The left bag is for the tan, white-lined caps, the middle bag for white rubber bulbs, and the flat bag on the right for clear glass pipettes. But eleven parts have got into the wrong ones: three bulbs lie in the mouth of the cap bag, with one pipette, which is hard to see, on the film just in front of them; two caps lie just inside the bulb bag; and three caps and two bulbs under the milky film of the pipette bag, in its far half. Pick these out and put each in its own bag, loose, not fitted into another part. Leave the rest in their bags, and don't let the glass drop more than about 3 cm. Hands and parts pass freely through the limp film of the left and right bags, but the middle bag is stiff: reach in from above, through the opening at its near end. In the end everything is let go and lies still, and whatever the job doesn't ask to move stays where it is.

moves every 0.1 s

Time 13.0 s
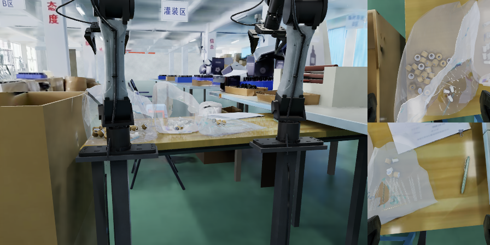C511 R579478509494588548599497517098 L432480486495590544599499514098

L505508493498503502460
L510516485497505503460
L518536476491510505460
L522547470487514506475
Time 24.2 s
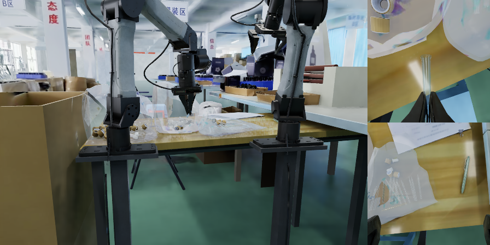C511 R579478509494588548599497517098 L506533475509599505598492484006

L576493549505478491500
L572497551504480492500
L567500553503480493500
L564503553502480493500
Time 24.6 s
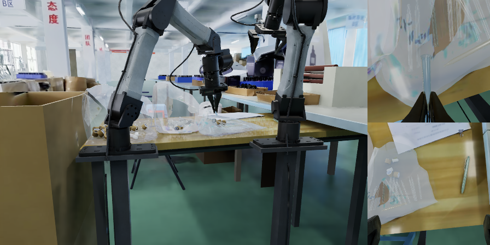C511 R579478509494588548599497517098 L531534491516598511599484502006

L559505552502481494500
L555507551501482494500
L545511543501485495500
L536515535500487497500
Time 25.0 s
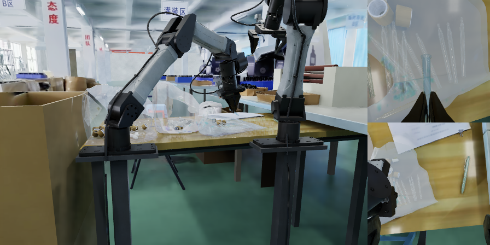C511 R579478509494588548599497517098 L550538508522596517595475518006

L520528520498490500500
L510539511498493501500
L501539501498496502500
L500533501
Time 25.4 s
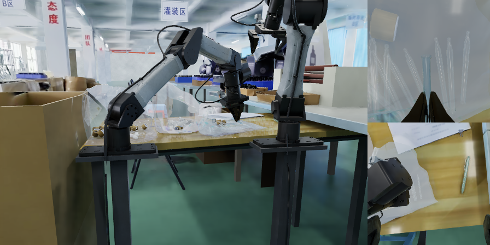C511 R579478509494588548599497517098 L554548511521597516594476525006

L502520504
L501514503
L501507503501500500514
L501505503501500500509
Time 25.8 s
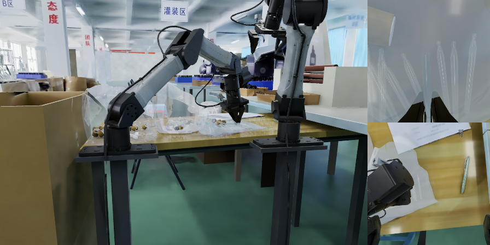C511 R579478509494588548599497517098 L554550511521596516594475525013

L500505502500500501505
L499506501
L499506501
L500505502
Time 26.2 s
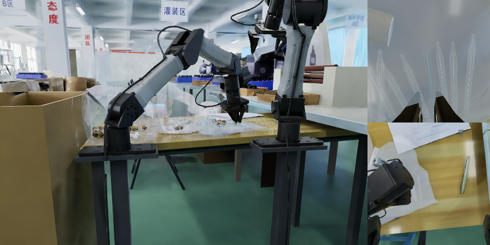C511 R579478509494588548599497517098 L554551511521596516594475525015

L500505502
L500505502
L500504502
L500504502
L500504502
L500504502
L500504502
L500504502
L500503502
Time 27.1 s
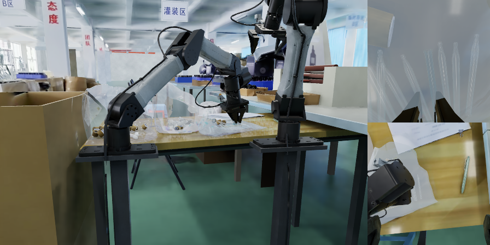C511 R579478509494588548599497517098 L554551511521597516594476526015

L501502502
L501501502
L500501502
hold
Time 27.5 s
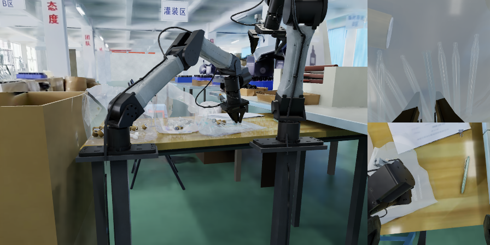C511 R579478509494588548599497517098 L554552512521597516594476525015

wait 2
L500487502503509503500
L500472502506518505500
L494453497510533509523
L486440491512544512523
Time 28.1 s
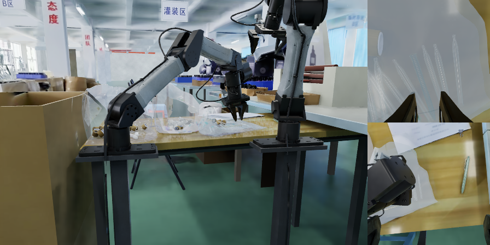C511 R579478509494588548599497517098 L555546513520596517597478508030

L470452480512553516514
L458456474512559517500
L451459470513563517500
L454462474513564515500
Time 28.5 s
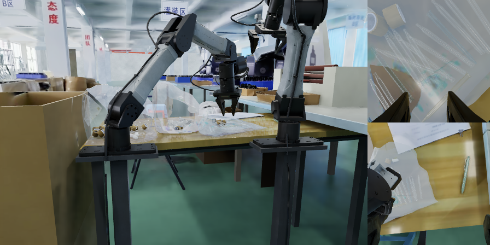C511 R579478509494588548599497517098 L541538504510599513589497455037

L457467477513566514500
L457471477512566514500
L455472478511566514500
L454472478510566514500
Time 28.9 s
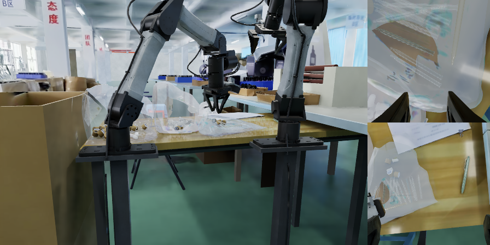C511 R579478509494588548599497517098 L528533496504599514545510411037

L453474481509566514500
L453478482508566514500
L453484485507566515500
L453489487505566516500
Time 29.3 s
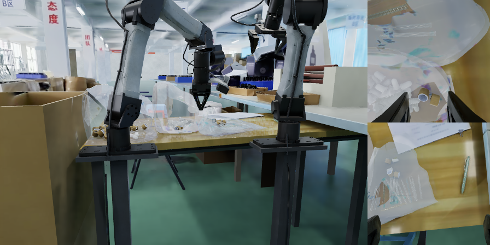C511 R579478509494588548599497517098 L515529490499599516483516403037

L454494491504564516500
L456497494503562515500
L461505497502555513500
L468510499502548510500
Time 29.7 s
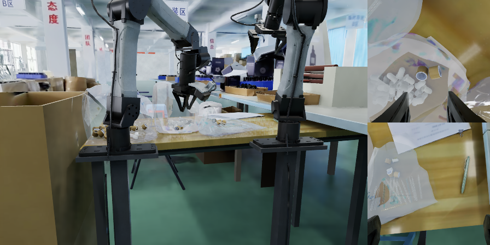C511 R579478509494588548599497517098 L502531488493598518433508427037

L480517501501534507500
L489520503500522504500
L498512503500513500500
L500506501500508499500
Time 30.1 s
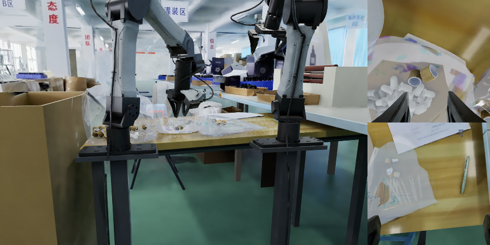C511 R579478509494588548599497517098 L500537488492598519418504443037

L500503499499505498500
L498501496499503498500
L498501495
L497502495
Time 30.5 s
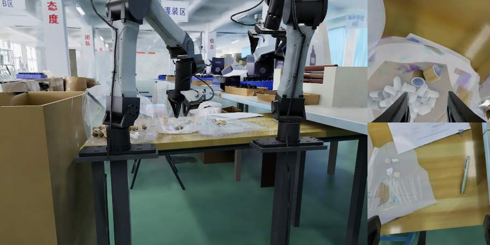C511 R579478509494588548599497517098 L500537489492598520416505445037

L497501495
L497501495
L497501494
L497501494
L497501494
L497501494
L497501494
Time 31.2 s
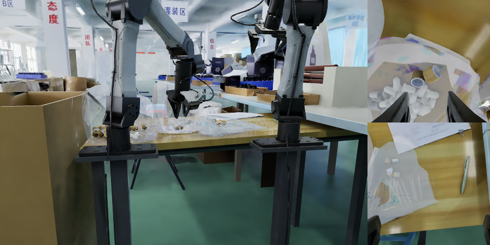C511 R579478509494588548599497517098 L500537489492598520416504446037

L498500495
L499498496
L499498496
L499498496
L499498496
L499498496
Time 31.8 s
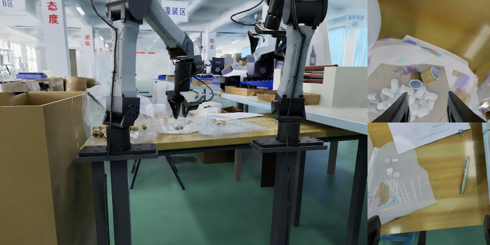C511 R579478509494588548599497517098 L499538488492598519416504446037

L499498497
L500497498
L501496499
L501496499
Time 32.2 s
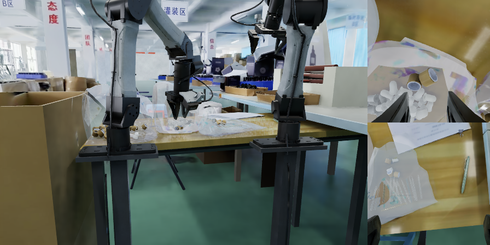C511 R579478509494588548599497517098 L499538488493598518416504446037

L500496499
L500497499
L500497499
L500497499
L501497500
L501496500
L500497500
L500497500
R489504495502493495460 L502475498502500499500
R479507490504485490460 L503453497504500498500
R461520486504472482460 L492438492506490495500
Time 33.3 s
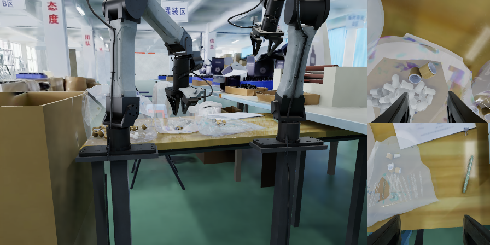C511 R575481507494588546596493526054 L499531488495598520416507446037

R450526487506462476480 L480434488507480494500
R444535491506456471490 L458457476503464491500
R443540496505454468500 L442479472500452489500
R443542498506453468500 L435490474500444485500
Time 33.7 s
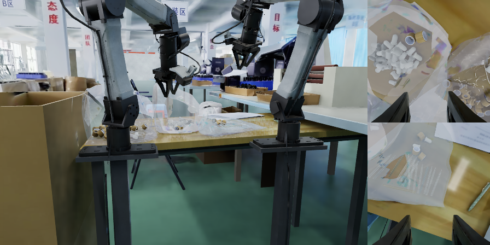C511 R554494500494590543567471568040 L486516483498596528440521423037

R441542499506453468500 L437492475502441483500
R440543498505452469500 L444487481505441479500
R439541497505452469500 L447484483506441477500
R437535497506451472500 L447479486507443475500
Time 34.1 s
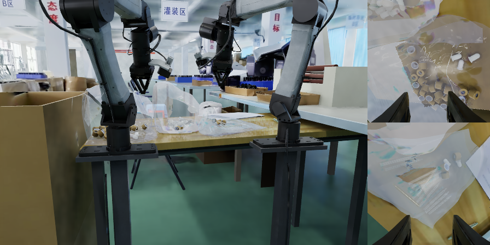C511 R533509496499591542512459590040 L463511477498594533501533406037

R434529497507450473500 L447475487508444473500
R434530495505448474500 L448473487508447472500
R433530494504447473500 L451470489509449471500
R435529493503448475500 L452470492509451469500
